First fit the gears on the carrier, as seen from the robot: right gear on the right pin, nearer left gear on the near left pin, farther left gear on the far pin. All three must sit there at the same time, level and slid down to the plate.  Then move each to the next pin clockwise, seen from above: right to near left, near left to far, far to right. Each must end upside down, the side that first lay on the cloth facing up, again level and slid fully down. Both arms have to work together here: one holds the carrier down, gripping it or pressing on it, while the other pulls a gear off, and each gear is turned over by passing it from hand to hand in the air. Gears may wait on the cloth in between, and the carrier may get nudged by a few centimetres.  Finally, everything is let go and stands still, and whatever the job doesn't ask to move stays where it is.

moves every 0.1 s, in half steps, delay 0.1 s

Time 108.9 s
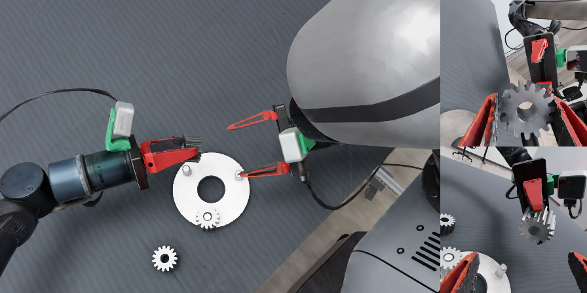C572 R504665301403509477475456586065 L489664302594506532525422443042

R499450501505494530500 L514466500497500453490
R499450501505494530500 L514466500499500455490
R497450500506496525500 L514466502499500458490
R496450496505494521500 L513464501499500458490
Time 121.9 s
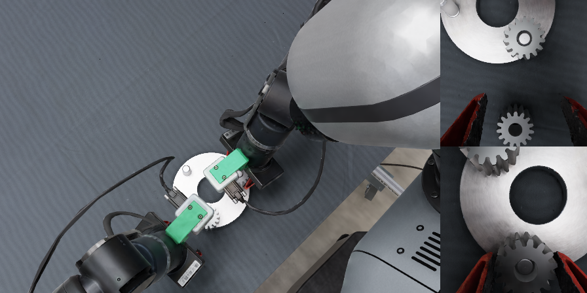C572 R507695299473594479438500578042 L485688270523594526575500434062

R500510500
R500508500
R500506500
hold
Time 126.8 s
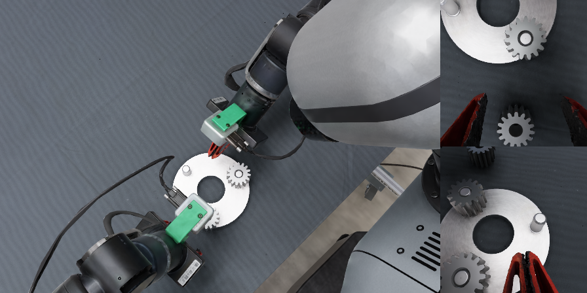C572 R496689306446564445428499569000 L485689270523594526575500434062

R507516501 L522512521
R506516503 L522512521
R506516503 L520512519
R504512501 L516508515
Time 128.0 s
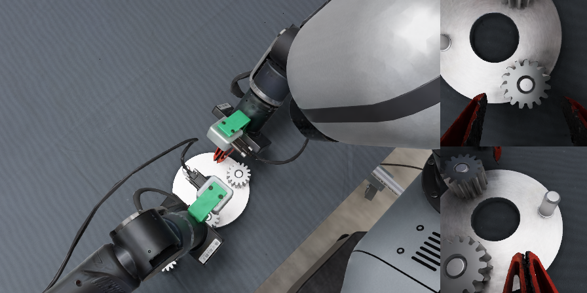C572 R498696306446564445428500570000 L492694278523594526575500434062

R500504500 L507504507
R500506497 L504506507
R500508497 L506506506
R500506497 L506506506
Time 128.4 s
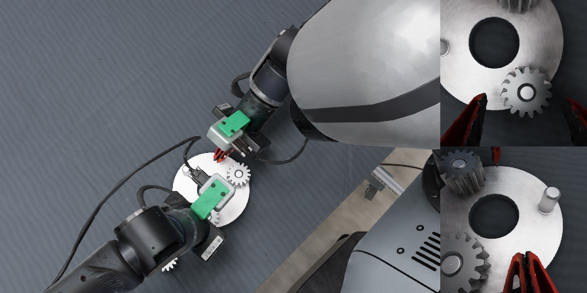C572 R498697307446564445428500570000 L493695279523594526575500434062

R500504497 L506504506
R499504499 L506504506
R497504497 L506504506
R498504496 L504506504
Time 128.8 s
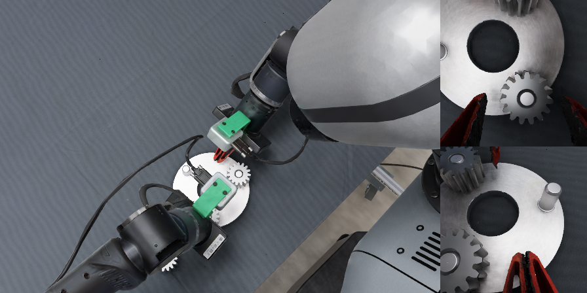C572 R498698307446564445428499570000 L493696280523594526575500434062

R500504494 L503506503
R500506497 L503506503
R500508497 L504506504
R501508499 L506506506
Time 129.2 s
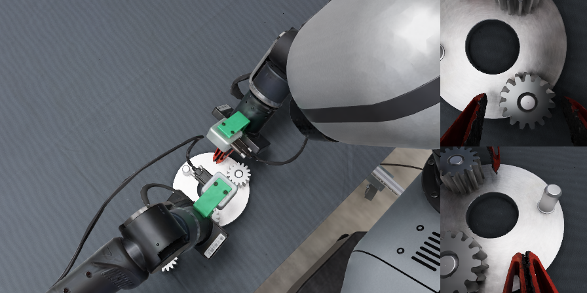C572 R498698307446563445428499570000 L493697280523594525575500434062

R501510499 L506504506
R501512499 L504504504
R503512500 L503504503
R506512500 L503502503500502500466
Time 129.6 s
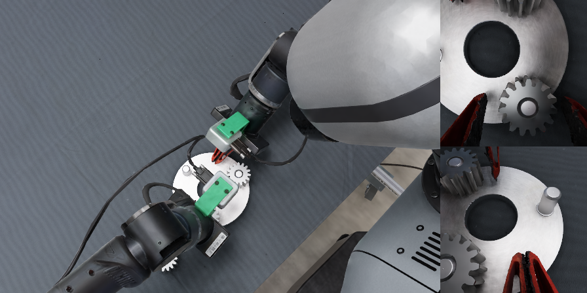C572 R497698306445563445428499569000 L494698280523594525575499434062

R506512500 L503500503500502500466
R506512500 L503500503501502501480
R506512500 L503500503501502501487
R506512500 L503500503501500499487
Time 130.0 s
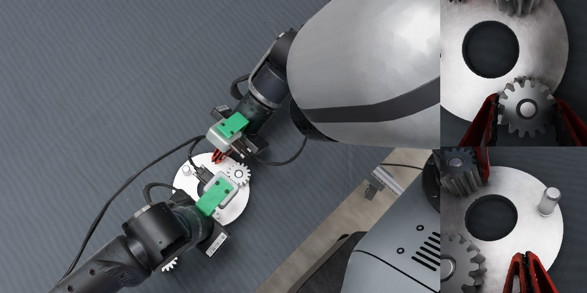C572 R497698306445563444428499569000 L494698280523594525575499434042

R506510500 L503500503501500499487
R506510500
R506510500
R506512500
R506510500
R506510500
R506510500
R506510500
R506510500
R506510500
R506510500
R506510500 L501488501
R506510500 L501476501
R506510500 L501468501
R506510500 L499462501
R506510500 L499460501
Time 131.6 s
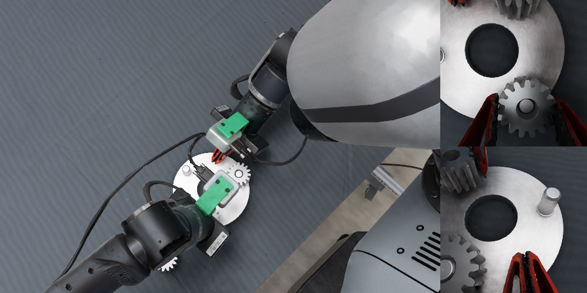C572 R497698306445562444428499569000 L494695280523594525575499434042

R506510500 L499460501
R507494501 L497454506501500499490
R509474503 L496446507500500494490
R506464503 L495456509501500487490
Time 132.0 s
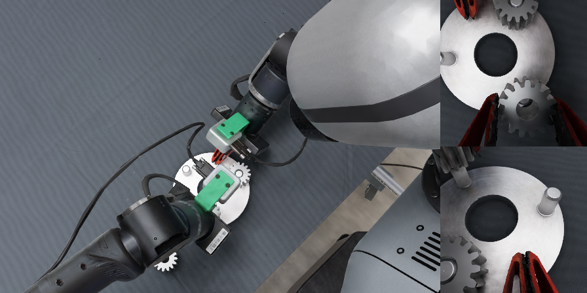C572 R497698306445563445428499570000 L494690281524594525575498434042

R499456504 L492472509501498484490
R496454504 L487484505498496484490
R497454503 L486486503498496484490
R496466502 L490488502498496490490
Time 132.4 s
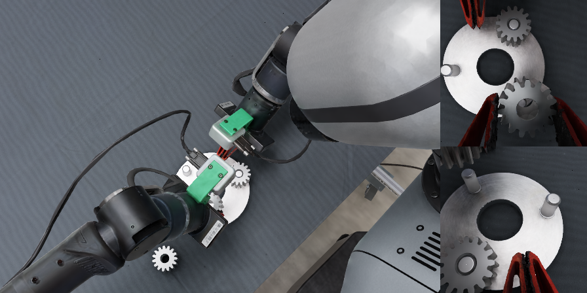C572 R499693306447565445428501570000 L496683283536590525574489434042

R496464502502502513500 L490484504498494482490
R497458500502506521500 L495476511498496468490
R503452497501506528540 L486474514498494462490
R506454494499506530540 L481474517496492463490
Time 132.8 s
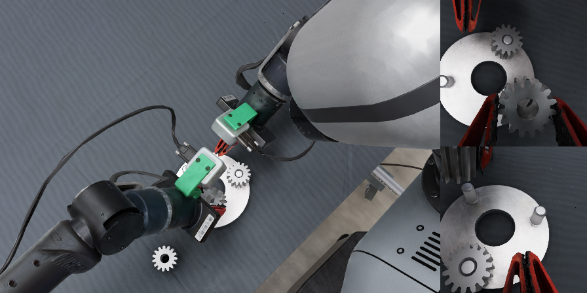C572 R499688307440561448431493572006 L496680285552581525570475434042

R508456494501506528540 L485474516495490462490
R507456493501506528535 L488472519495492462490
R507454493501506528521 L489472517496492460490
R508456491501506528508 L491472519496492460490
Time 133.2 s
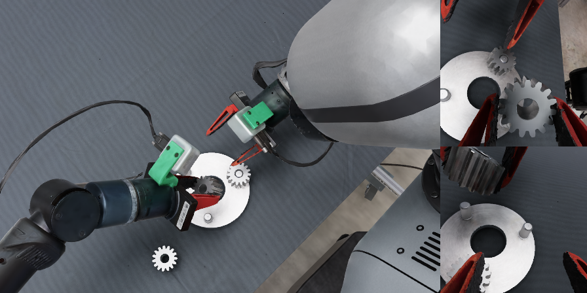C572 R500682307428551453437481576058 L495676288570567525564457436042

R508454491499506530500 L493474516495492462490
R508454491499506530500 L496476516495494459490
R510456490501506528500 L500474517496496458490
R508456488501504528500 L502474516493496458490
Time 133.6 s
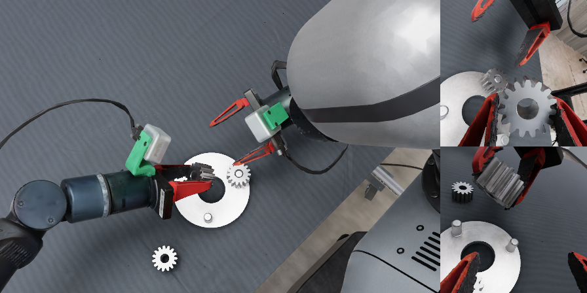C572 R501674306415534460449467580065 L493670292585543529551439439042

R508454488501504528500 L502472516493498458490
R508456491504506528500 L503470517496498458490
R510456490502504530500 L503470517496498458490
R510456490501504528500 L505470515496498458490
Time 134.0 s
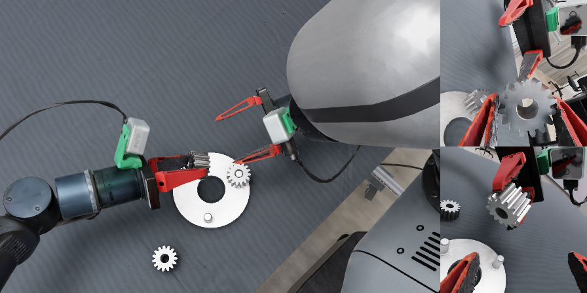C572 R502667306408518466461457581065 L492666296593519531534426442042

R510458490502504527500 L505468515497498456490
R508456488502506527500 L503466517497500456490
R508456488501506528500 L502468516497500456490
R507456490501504528500 L503466517497500456490
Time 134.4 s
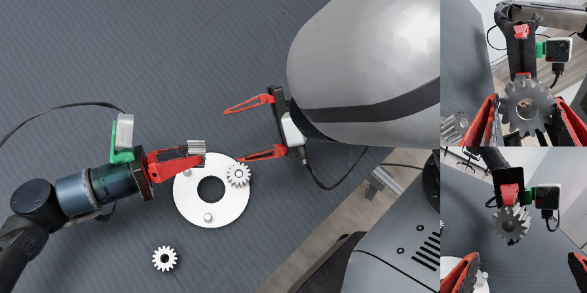C572 R503661305404501472475449583065 L491662299594493533514419444042

R503458489502504524500 L503466514497500456490
R497460492503504520500 L506464511499500458490
R490454490500500511500 L516450510501500473490
R481448491 L524436506503502489490
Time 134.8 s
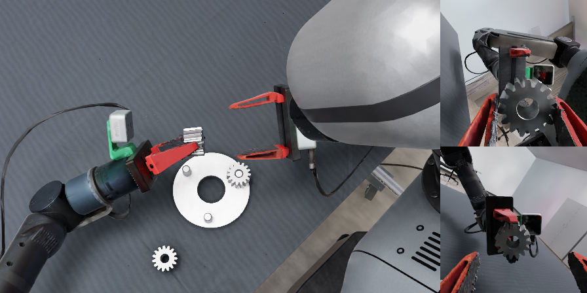C572 R504654305404488476486446583065 L492657302589471536494416445042

R486454492500496506500 L514444500503504494490
R493470493500496506500 L496466496
R500484494 L490482496
R500484494 L494484497
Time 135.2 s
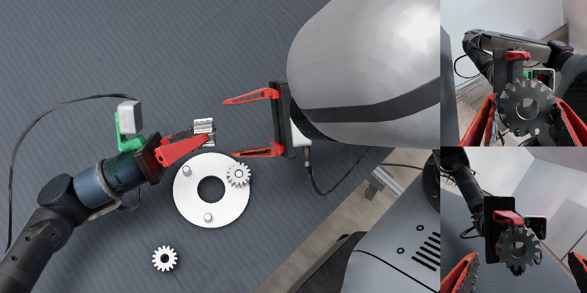C572 R502650304404488476486446583065 L495652303588468535492417444042

R500484494 L496482499
R500486494 L496482499
R500488494 L497486497
R500492497 L497492497
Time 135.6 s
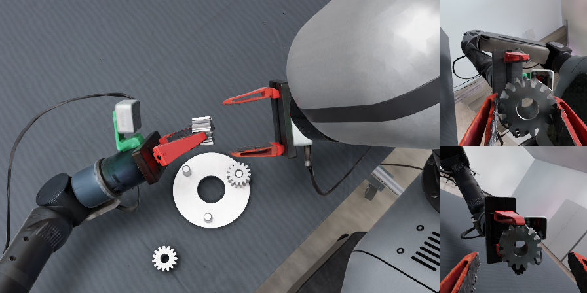C572 R502650304404487476487446583065 L495650303588468535492417445042

R500496497 L499496499
hold
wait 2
R492502500
R483506498
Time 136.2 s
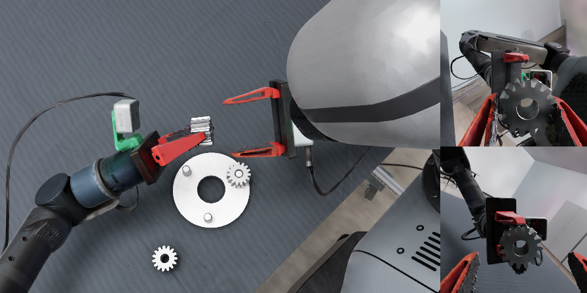C572 R501649304404487475486446583065 L494649303588467534491417444042

R477508498
R474510498
R475508501
R476508499
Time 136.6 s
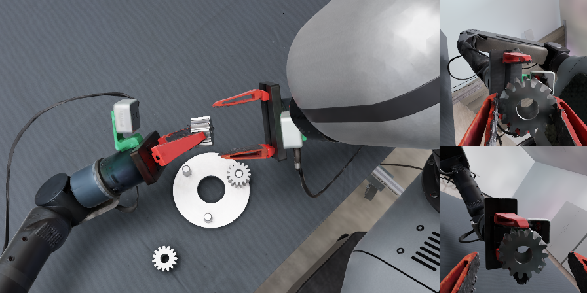C572 R498649303404486475486445583065 L494649303588467534491417444042

R476508499
R473508499
R483504500500500500463
R493502502500500500463
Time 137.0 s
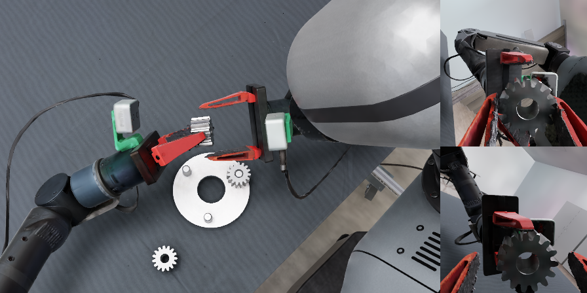C572 R493650303404486475486445583058 L494649303588467534491417444042

R499504501500500500477
R500506500500500500487
R499506501500500500487
R499504501501500499487
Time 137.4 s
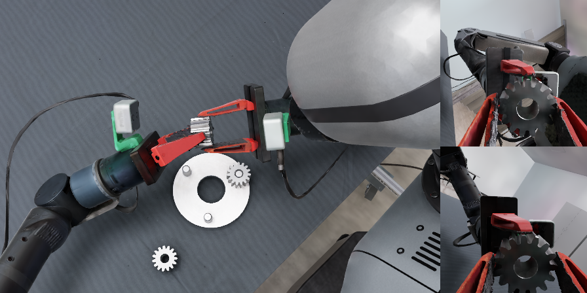C572 R493650303404486475486445583042 L494650303588467534491417444042

hold
hold
L500500500500500500521
L500500500500500500521
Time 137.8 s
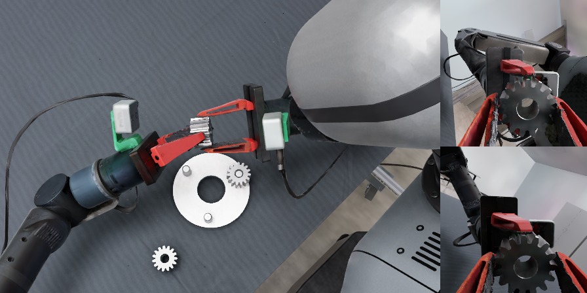C572 R492650303404486475486446583042 L494649303588467535491417444045

L501502499501500501514
R503494497 L501504499
R503494497 L501504499
R501494499 L501504499
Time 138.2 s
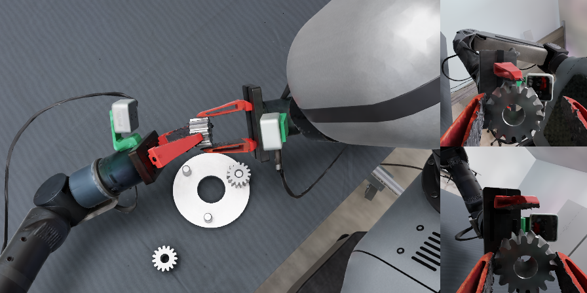C572 R492652303404488475486446583042 L494649303588466534490417444062

R501494499
R500496500
hold
R507496501 L490504499
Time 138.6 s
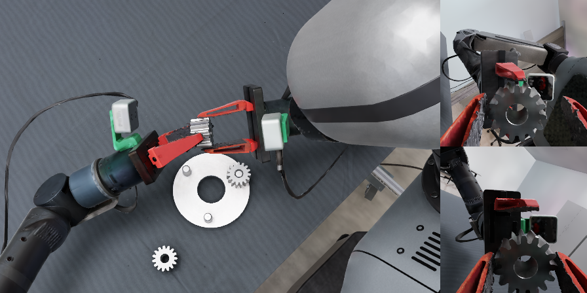C572 R493652303404487475486446583042 L494649303588466534490417444062

R513496501 L479504499
R518498501 L474510495499500507500
R518502501 L476514491499500513500
R514508502500500492490 L480516484501500520500
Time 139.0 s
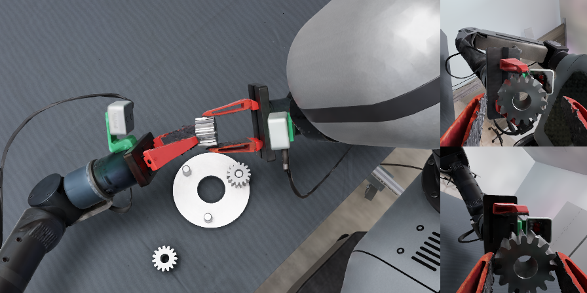C572 R494650303404486475486446583042 L492650302588467533491418444062

R509514503500500483490 L481518479499500524500
R502516504499500480490 L481518479499498524500
R497514503501500479490 L484516479502500524500
R496514504501500479490 L485516478499500524500
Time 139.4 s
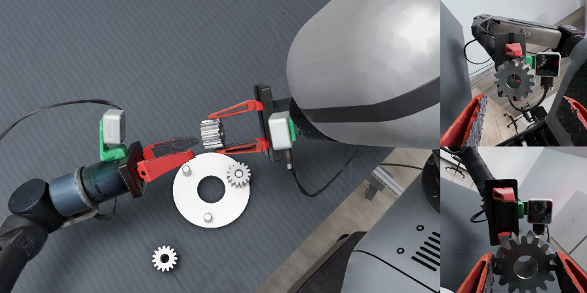C572 R496654304403498475479447582042 L490654298593482532504418443062

R497512503501498482490 L485516481499500524500
R496512502501498482490 L484516479501500525500
R496514502501498479490 L484516479501500525500
R494512500502498480490 L485514478502500524500
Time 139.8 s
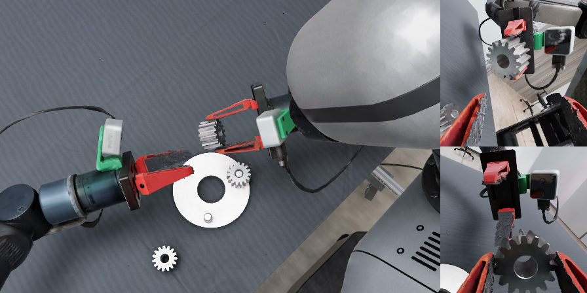C572 R496658305404514475471450582042 L488658294595499530517420443062

R496510499501498482490 L485516478501500523500
R494512497501498482490 L484516479499500524500
R494512497501498482490 L484516479501500525500
R494510497501498482490 L484514479502500524500
